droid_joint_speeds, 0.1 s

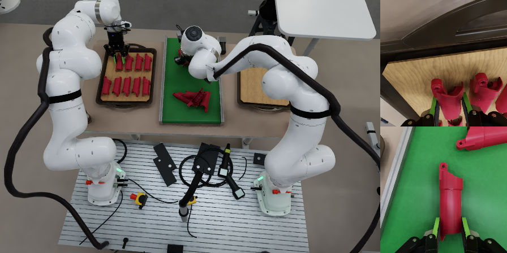R joints 11 31 32 -98 -39 143 47, 591 40 51, 32 11 -94, 31 -95 0, 36. L joints 11 42 -15 -75 6 88 -4, 603 411 36, -50 -3 -87, 2 -100 2, 39. Camera -274 3 1085, 42 0 -91, 4 -100 1

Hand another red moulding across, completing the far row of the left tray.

[0.03, 0.03, -0.02, 0.02, -0.02, 0.02, 0.02, 1.00, 0.00, 0.00, 0.00, 0.00, 0.00, 0.00, 0.00, 0.39]
